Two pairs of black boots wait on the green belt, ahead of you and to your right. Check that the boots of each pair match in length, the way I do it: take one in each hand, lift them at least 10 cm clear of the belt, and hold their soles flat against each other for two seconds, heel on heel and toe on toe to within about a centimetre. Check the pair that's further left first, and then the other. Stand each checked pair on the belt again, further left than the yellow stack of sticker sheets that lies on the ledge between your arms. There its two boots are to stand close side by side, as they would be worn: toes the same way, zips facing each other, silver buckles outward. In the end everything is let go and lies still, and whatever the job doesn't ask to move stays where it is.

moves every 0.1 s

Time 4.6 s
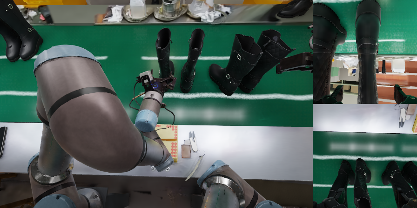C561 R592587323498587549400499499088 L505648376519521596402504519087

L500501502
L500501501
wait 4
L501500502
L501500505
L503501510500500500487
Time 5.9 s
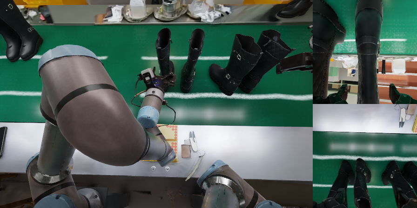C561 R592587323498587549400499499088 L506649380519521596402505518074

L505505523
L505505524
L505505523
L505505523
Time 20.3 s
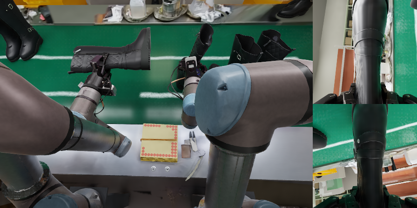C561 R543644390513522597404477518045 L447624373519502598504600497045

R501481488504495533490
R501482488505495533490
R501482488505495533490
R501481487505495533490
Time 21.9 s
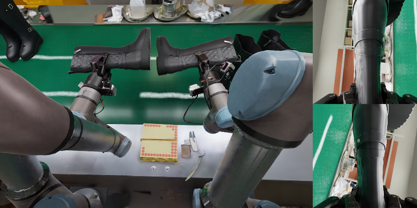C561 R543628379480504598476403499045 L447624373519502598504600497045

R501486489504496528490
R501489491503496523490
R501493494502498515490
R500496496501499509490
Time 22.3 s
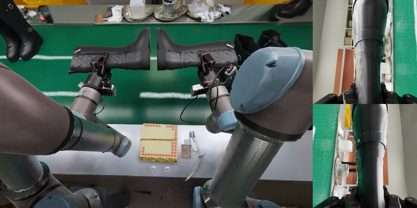C561 R544625377477496597500400496045 L447624373519502598504600497045

R500498498501499505490
hold
hold
hold
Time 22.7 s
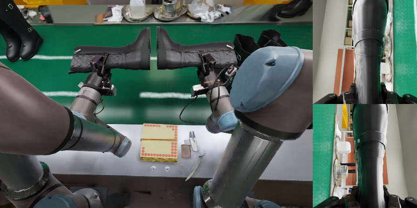C561 R543625376476495597503400495045 L447624373519502598504600497045

hold
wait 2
R499500499 L502500501
R497500499 L503500501
R496500499 L504499501
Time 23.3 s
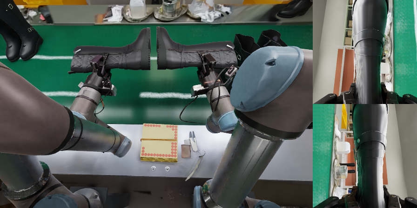C561 R543625376476494597503400495045 L447624373519502598504600497045

R495500499 L505499501
R495500499 L505499501
R495500499 L505499501
R495500499 L505499501
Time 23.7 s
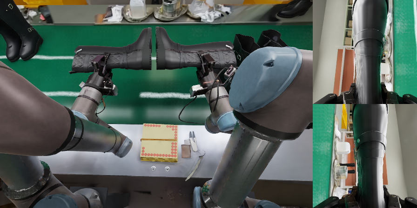C561 R542624376476494597503400495045 L448624373519502598504600497045

R495500499 L505498501
R495500499 L504498501
R496500499 L504498501
R496500499 L503498501
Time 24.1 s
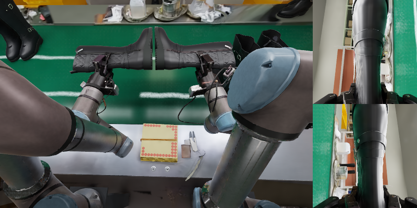C561 R542625376476494597503400495045 L449624373519502598504600497045

R496500500 L504498501
R496500500 L504499501
R496500500 L504499500
R496500500 L504499500
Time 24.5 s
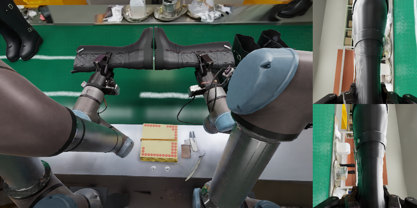C561 R541624376476494597503400495045 L450624373519502598504600497045

R496500500 L504499500
R496500500 L503499500
R497500500 L502499500
R498500500
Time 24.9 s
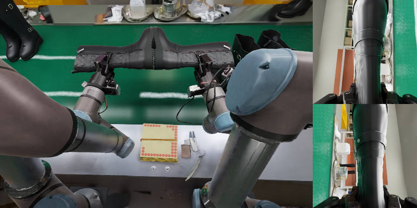C561 R540624376476494597503400495045 L450624373518502598504600497045

hold
hold
hold
hold
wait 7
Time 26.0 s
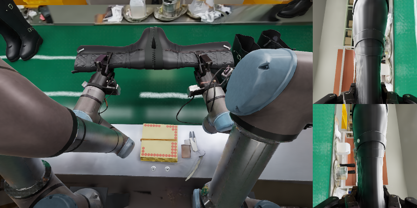C561 R540625376477495597503400495045 L450624373518502598504600497045

hold
hold
hold
hold
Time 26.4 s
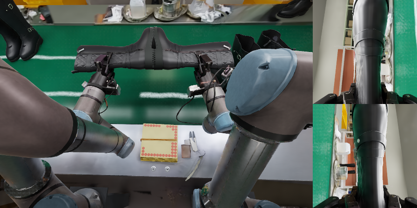C561 R540625376477495597503400495045 L450624373518502598504600497045

hold
hold
hold
hold
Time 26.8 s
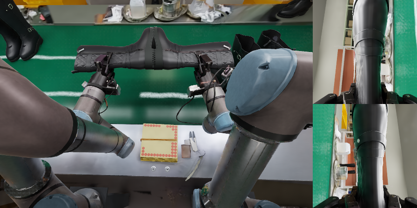C561 R540625376477495597503400495045 L450624373518502598504600497045

hold
hold
hold
hold
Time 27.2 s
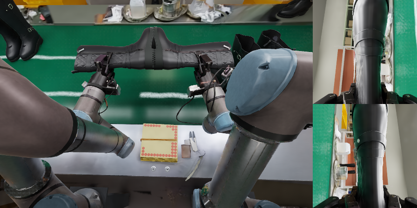C561 R540625376477495597503400495045 L450624373518502598504600497045

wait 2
L499500501500500501490
L495501503500499504490
L488503506500498508490
L479505510501497514490
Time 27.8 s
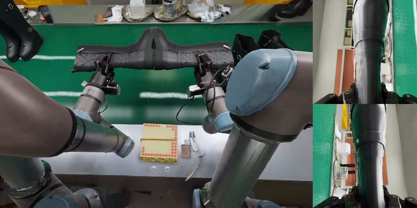C561 R540625376476495597503400495045 L450624374518502598503600497045

L469508514501495519490
L460510517501494524490
L451514520501493529490
L442516522500492533490
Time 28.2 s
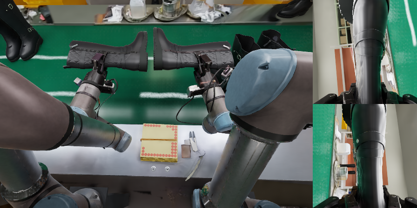C561 R540625376476495597503400495045 L443626377514504599486599498045

L434518523499491537490
L427519522498491540490
L421520521497491542490
L416521519495491544490
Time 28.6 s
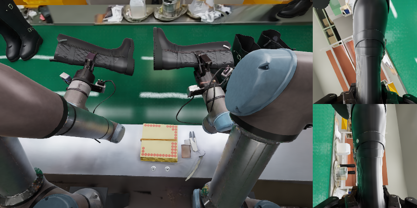C561 R540624376476495597503400495045 L424630383503509600453588494045

L412522517494491545490
L410523514492492545490
L408523510491492544490
L408523506490493543490
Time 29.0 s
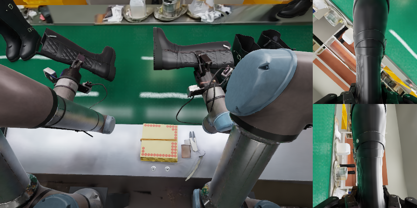C561 R540624376476494597503400495045 L403636386492514599425564485045

L410523503489494541490
L413522500489495538490
L418521497489495535490
L425519495489496532490
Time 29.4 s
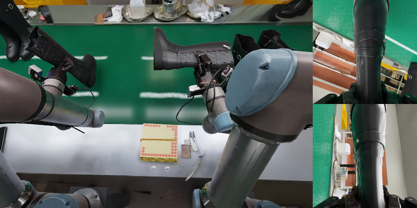C561 R540624376476494597503400495045 L385640387483519597411538477045

L433518493490497528490
L442515492491497524490
L453512493492498519490
L465509494494498513490
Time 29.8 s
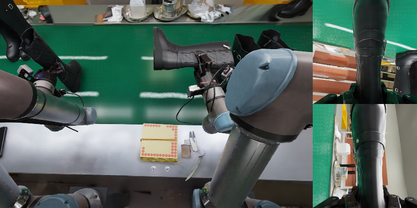C561 R540624376476494597503400495045 L369644385475522594405514472045

L477506496496499508490
L487504497498499505490
L493503498499500503490
L496502499
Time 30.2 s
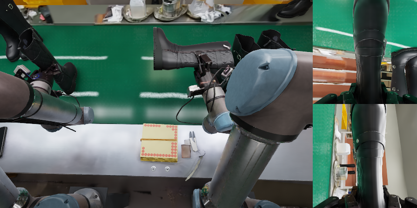C561 R540624376476494597503400495045 L365645384474523594405508471045

L497501499
L498501499
L498501499
hold
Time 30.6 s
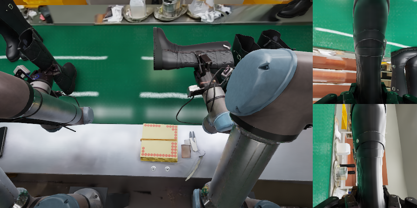C561 R540624376476494597503400495045 L364645384474523594404507471045

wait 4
L501502500
L501504500499501499490
L502509498499503499490
L503514496499504499490
L502516494499504499490
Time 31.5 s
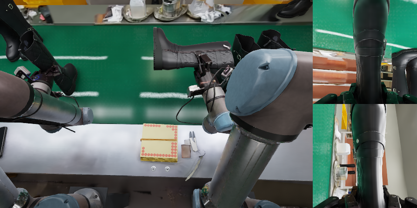C561 R540624376476494597503400495045 L364647383475524594404507473045

L502516492499503499490
L502513493
L501510494
L501507496500500500530
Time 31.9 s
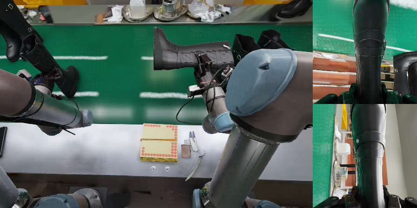C561 R540624376476494597503400495045 L365650382477524594404508475045

L500505498500500500530
L501503498500500500530
L501502497499500500530
L504493484499500500529
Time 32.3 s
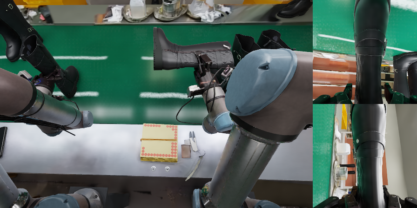C561 R540624376476494597503400495045 L365651381477524594404508475067

L507483471499500500515
L511468455500500500514
L514458442500500500513
L519448439498502500513
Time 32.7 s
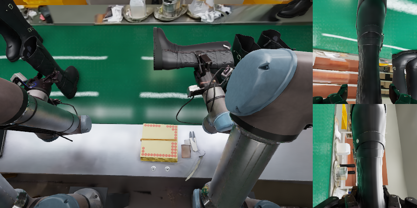C561 R540624376476494597503400495045 L367644372477524594404508475077

L523441439497503501514
L527433445495505501507
L531428450494507502500
L524445464495506501500
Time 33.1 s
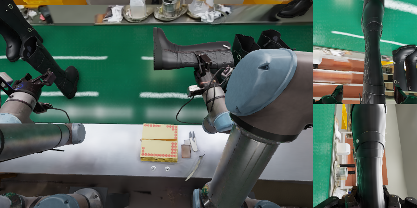C561 R540624376476495597503400495045 L373628359481527594403506478087

L526443466494507502500
L528441467494507502500
L531433465493508502500
L533427462493508502500
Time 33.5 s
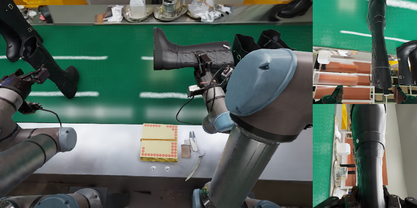C561 R540624376476495597503400495045 L380614351486531594401504484087

L535423461492509502500
L527441469494507501500
L527440468494507502500
L528437467494507502500
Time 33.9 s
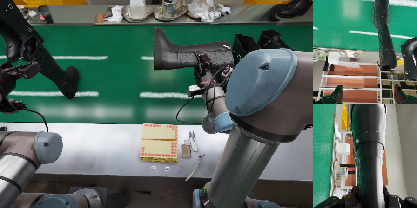C561 R540624376476495597503400495045 L388597344491536593401502490087

L531429464493508502500
L528435467494507502500
L524443470494506501500
L516461478496504501500
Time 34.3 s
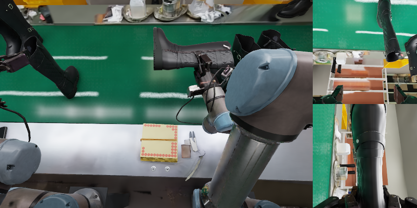C561 R540624376476495597503400495045 L395581337496541591400500496087

L510476486498503501500
L505488492
L503495496
L502498498
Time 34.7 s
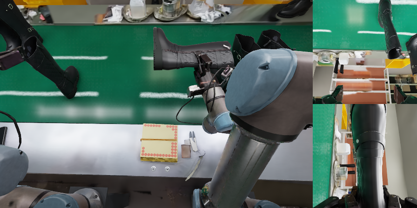C561 R540624376476495597503400495045 L396577334498542591400500497087

hold
hold
hold
hold
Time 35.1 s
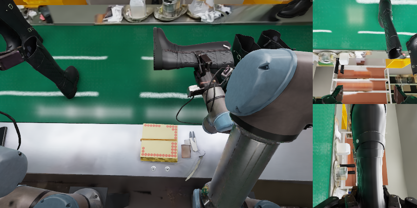C561 R540624376476495597503400495045 L397577334498542591400500498087

hold
R498501503500500499490
R494504511500500496490
R487507524500501492490
R476512540500501487490
R463516555500501482490
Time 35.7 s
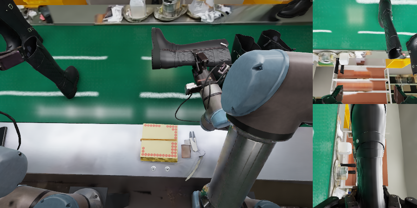C561 R537626381476496597497400495045 L397577334498542591400500498087

R447521568500501476490
R429525577500501471490
R409528581500501466490
R424522562500500473490
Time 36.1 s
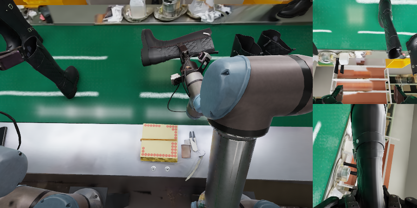C561 R522632398477501597475403495045 L397577334498542591400500498087

R407523560500500469490
R390523555500499466490
R408518541500499472490
R388519537500498467490
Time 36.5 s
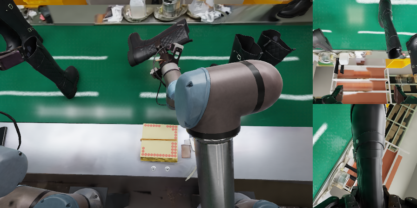C561 R499637411477507597451413495045 L397577334498542591400500498087

R370520528500497463490
R393516519500498469490
R375516510501497465490
R362515497502496461490
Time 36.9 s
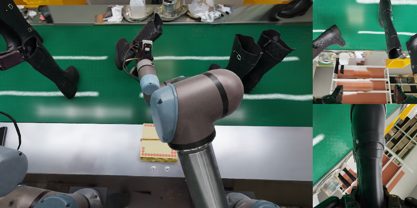C561 R471642417478512597429430493045 L397577334498542591400500498087

R388511494502497469490
R376511481502496465490
R371509468502495463490
R397507471502496471490
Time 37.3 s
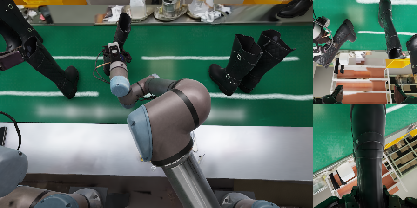C561 R441645413479517596412454489045 L397577334498542591400500498087

R391506460502495469490
R393504453503495468490
R394503445504495468490
R401501442504495469490
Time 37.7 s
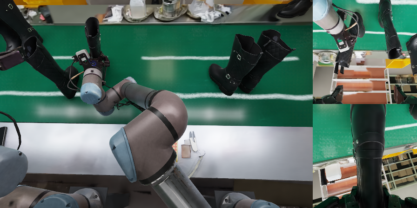C561 R415646402480520596404478484045 L397577334498542591400500498087

R417500446503496474490
R439499458503497480490
R461499471502498487490
R478499483501499492490
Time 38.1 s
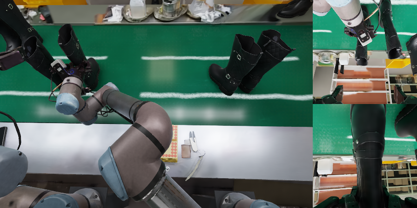C561 R399646391481521596402497481045 L397577334498542591400500498087

R489500491501499496490
R495500496
R497500498
hold
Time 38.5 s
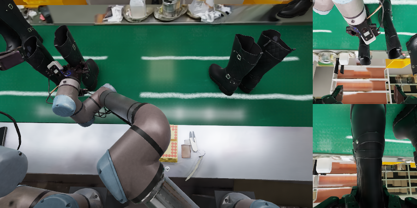C561 R397646390481521596402499481045 L397577334498542591400500498087

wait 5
R499501499
R498503498
R494507495
R490510493
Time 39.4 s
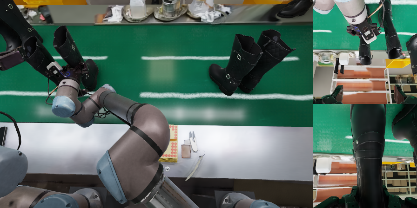C561 R396647389481520596402499480045 L397577334498542591400500498087

R488513491499500501490
R489514490
R491515490
R494513491
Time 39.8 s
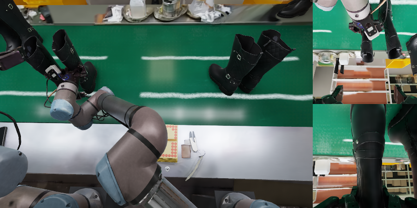C561 R394650387481521596402498480045 L397577334498542591400500498087

R497511493
R498508495500500500530
R499505497500500500530
R500505498500500500530
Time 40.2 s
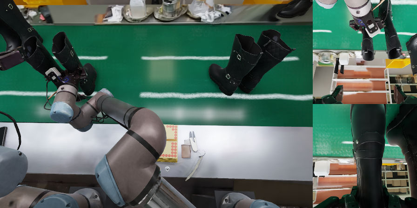C561 R393651386480521596402498480046 L397577334498542591400500498087

R500503498500500500530
R502496488500500500527
R504489478499500499512
R508476460499500499513
